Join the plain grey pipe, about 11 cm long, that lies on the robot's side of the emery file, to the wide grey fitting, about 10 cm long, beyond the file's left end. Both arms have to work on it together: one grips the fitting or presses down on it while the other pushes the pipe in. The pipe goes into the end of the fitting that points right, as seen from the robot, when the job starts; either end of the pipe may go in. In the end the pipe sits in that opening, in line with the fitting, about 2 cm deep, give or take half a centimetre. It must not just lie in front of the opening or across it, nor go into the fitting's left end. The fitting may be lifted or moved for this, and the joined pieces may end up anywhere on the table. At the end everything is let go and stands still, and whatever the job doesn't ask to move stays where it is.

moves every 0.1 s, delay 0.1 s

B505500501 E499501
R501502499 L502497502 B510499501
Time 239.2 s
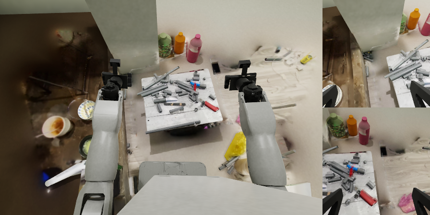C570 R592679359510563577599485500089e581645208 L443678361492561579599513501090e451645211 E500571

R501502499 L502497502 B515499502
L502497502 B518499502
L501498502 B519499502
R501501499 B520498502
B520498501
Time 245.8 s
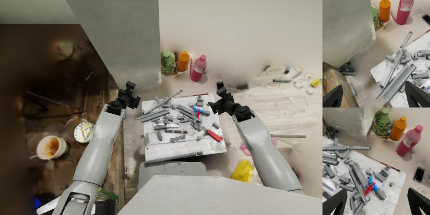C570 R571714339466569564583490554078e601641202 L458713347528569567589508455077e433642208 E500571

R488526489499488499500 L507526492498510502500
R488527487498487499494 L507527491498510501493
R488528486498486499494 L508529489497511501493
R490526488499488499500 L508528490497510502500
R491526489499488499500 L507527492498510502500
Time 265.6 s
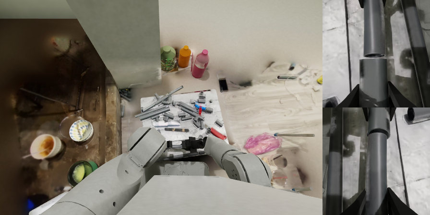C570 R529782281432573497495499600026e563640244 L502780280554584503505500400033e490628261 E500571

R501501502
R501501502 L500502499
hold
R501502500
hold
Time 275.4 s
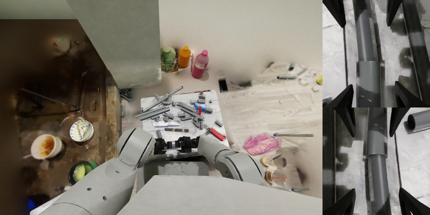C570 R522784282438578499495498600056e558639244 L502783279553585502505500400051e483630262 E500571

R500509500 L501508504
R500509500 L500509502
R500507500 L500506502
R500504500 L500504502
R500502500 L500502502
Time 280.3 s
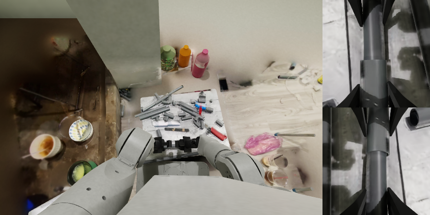C570 R522784282437578499496498600029e558639244 L501783281553585502505500400034e482630262 E500571

R500501500500500500533 L499501499500500500525
R500501501500500500512 L499501500500500500506
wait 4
R500500500 L500501499
R500499499 L500499499
R500496499 L500496499
R500492499 L500492499
R500487499 L500487498
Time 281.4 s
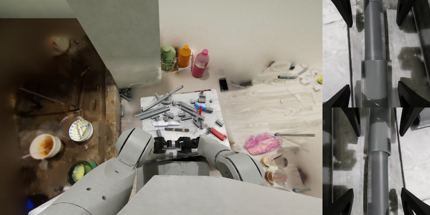C570 R522784282437578499496498600061e557639245 L501783281553584503505500400059e482629263 E500571

R500481499e479464554 L500481498e507478516
R502474500e483461546 L500476498e504474513
R496457511e482449545 L505465507e503465512
R495447514e485443539 L506459508500501497500e499462507
R496463511e501464505 L503466503501500501500
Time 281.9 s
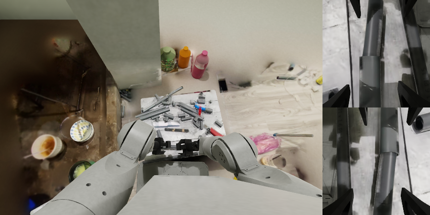C570 R523779279438578498495498600061e551632259 L501779280555584501504499400059e484626267 E500571

R498466505e503466500 L501467502501500501500
R500479495 L501473498501499502500
R505473487497500499500 L503469498499501499500
R503479498 L502476498500500501500
R503480498 L501479498
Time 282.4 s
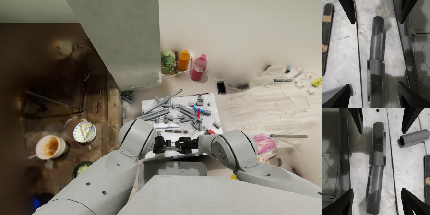C570 R522781279438578498495499600061e551631261 L500779281554584502504500400059e484626268 E500571

R498481508 L501481499e495479503
R499487502 L502487498e494485503
R500492501 L500492500
R501498498 L497497501
L498499501
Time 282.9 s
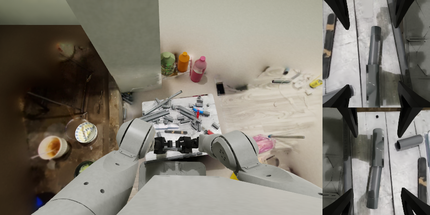C570 R522780281437578499495498600061e552631261 L502779280554584502504500400059e484625269 E500571

hold
L498499500
L498499500
hold
hold
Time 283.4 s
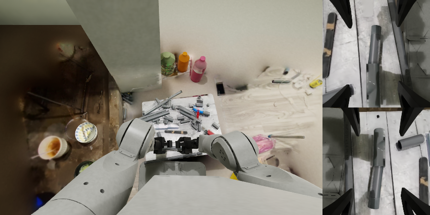C570 R522781281438578498495498600061e552632260 L502779280554584502505500400059e483626268 E500571

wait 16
R500501500 L495505501500501500500
R500505500 L491512501500502500500
R500509499 L482522501501503500507
R503514496 L474530496500504501507
R504511493 L478524494500503501500e468535452
R503514495 L478528495500503500500e468541448
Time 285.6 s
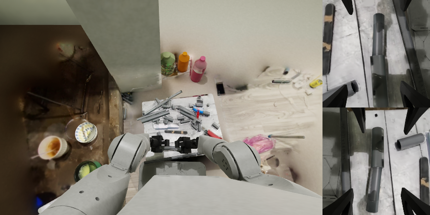C570 R522783280438578498497499600061e554635254 L496786283553585501499501400065e475634257 E500571

R500513507e493509523 L482529498500505500500e472539462
R498510508 L491523505501503498500e478533479
R497512507 L490525497499502499505
R497514504 L493525496499501500505
R498514502 L498520500
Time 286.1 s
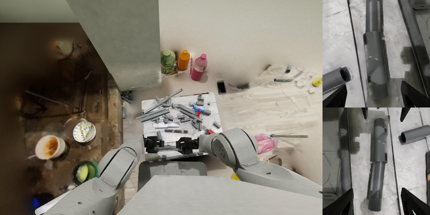C570 R523780281438579499497499600061e551629263 L489788282553585497495500400068e466640245 E500571

R499513500 L501517500
R500511498 L501514501
R500510498e503508510 L501513501
R499508502e505507510 L500512500
R500506506 L500510501e498511497
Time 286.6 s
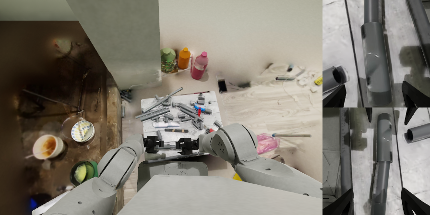C570 R521778279437578498496499600061e550627267 L488788282553585498495500400069e466640245 E500571

R502507505 L501509501e496512494
R502507502 L502509501
R501507500 L501511498
R501505500 L499509497
R500503502e505502505 L499506497
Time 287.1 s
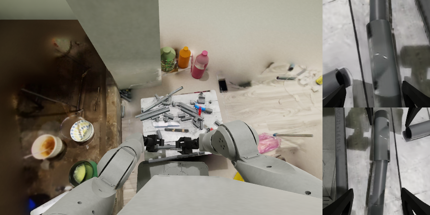C570 R522777280438578498497499600061e551626269 L490787284554584499495502400069e466640245 E500571

R501501502e506501504 L499503497
R502501503 L499503497
R503501503 L500502498
R502501502 L500502498
L499502498
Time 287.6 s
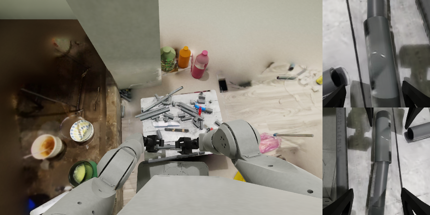C570 R521777280437578498495499600061e552626269 L489787284554584498495501400069e465640245 E500571

L500502499
hold
hold
hold
hold
